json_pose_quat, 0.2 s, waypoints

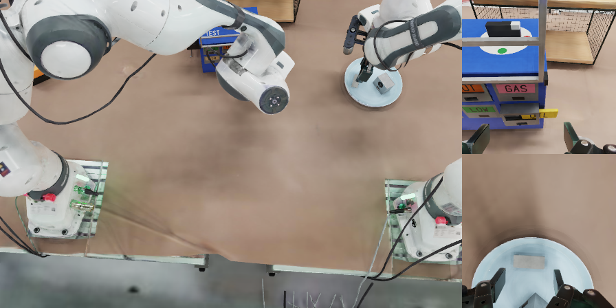R 408 -357 56, 1 -1 -100, 96 -27 1, 59. L 396 -15 95, 73 12 -67, 16 -99 0, 82. Camera -250 19 1061, 34 2 -94, 6 -100 0
{"right": {"position": [0.408, -0.357, 0.056], "rotation": [0.006, 0.796, 0.605, 0.002], "gripper": 0.059}, "left": {"position": [0.396, -0.015, 0.095], "rotation": [0.034, -0.911, -0.075, -0.404], "gripper": 0.082}}

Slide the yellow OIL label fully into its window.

{"right": {"position": [0.403, -0.356, 0.088], "rotation": [0.001, 0.799, 0.602, -0.003], "gripper": 0.060}, "left": {"gripper": 0.083}}
